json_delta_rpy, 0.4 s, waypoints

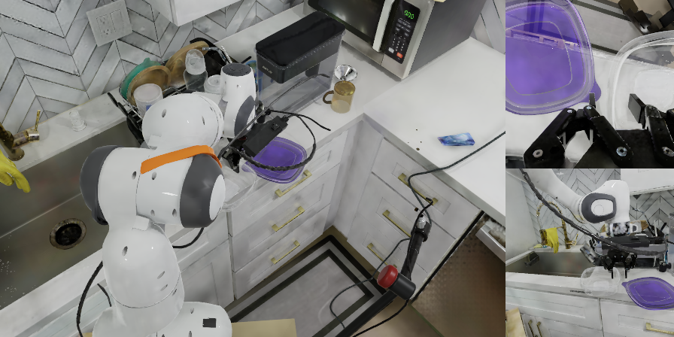R 528 -169 46, -3 -2 -100, -73 69 1, 50. Camera -263 -153 1026, 62 -4 -78, -6 -100 0

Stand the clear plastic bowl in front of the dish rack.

{"arm": {"position": {"x": -2.2, "y": -0.7, "z": -3.1}, "rotation": {"roll": 1.0, "pitch": -1.6, "yaw": 0.5}}}
